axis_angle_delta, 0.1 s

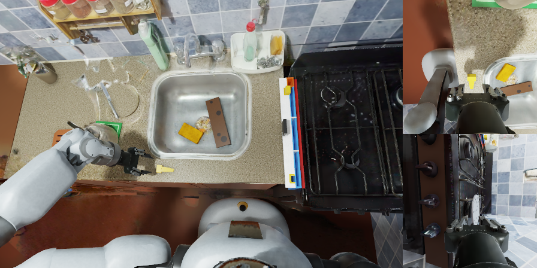R 180 -639 434, 96 0 -29, 29 0 96, 30. L 273 348 474, -3 -35 -94, 100 -7 0, 50. Camera 148 7 1363, 26 16 -95, 3 -99 -16

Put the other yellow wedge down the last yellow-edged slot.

right position: 0.0 0.0 0.0; gripper: 2.9
left position: -0.4 0.8 0.1; rotation: 0.91 -0.08 0.40 0.3; gripper: 5.0
